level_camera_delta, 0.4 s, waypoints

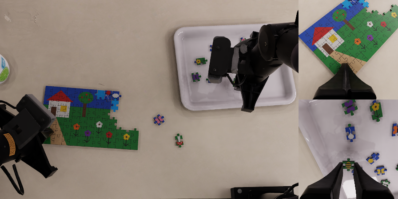R 272 804 275, 0 100 0, 18 0 98, 18. L -130 821 158, 42 85 33, 66 -3 -75, 0. Camera 836, 9 96 28, 100 -9 0

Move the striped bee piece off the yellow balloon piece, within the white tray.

R496511500501507501493 L494505496497500503500
